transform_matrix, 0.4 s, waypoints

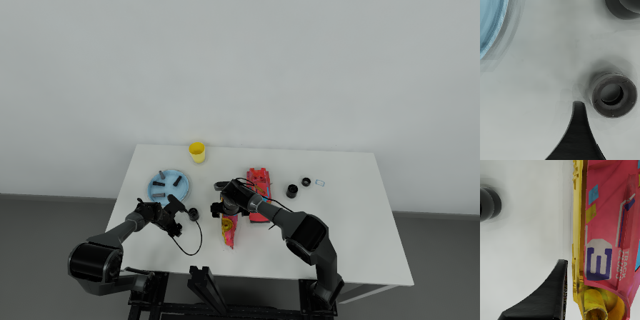R 251 21 110, 9 5 -99, 12 -99 -4, 84. L 213 249 46, 13 -9 -99, -62 -78 -1, 56. Camera -134 -39 1023, 57 3 -82, 5 -100 -1
right matrix: 0.988 0.124 0.087 0.251 0.120 -0.991 0.055 0.021 0.093 -0.044 -0.995 0.110; gripper: 0.084
left matrix: 0.772 -0.621 0.132 0.213 -0.614 -0.783 -0.094 0.249 0.162 -0.008 -0.987 0.046; gripper: 0.056

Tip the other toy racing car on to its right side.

right matrix: 0.948 0.059 0.313 0.353 0.059 -0.998 0.011 -0.090 0.313 0.008 -0.950 0.115; gripper: 0.100
left matrix: 0.773 -0.621 0.131 0.213 -0.614 -0.784 -0.094 0.249 0.162 -0.008 -0.987 0.045
